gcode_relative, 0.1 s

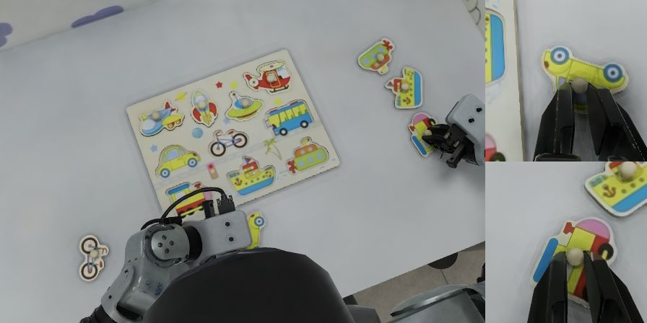R 216 -365 16, 57 36 -74, 53 -85 -1, 12. L 159 -12 16, -7 -68 -73, -99 10 0, 12. Camera 107 3 712, 23 -8 -97, -32 -95 0

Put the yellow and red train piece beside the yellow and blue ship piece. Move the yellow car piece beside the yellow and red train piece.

T1 G91 G1 X-0.2 Y0.1 Z1.1 A0.0 B0.0 C0.0 S39.6
T2 G91 G1 X0.0 Y0.0 Z0.0 A0.0 B0.0 C0.0 S39.2
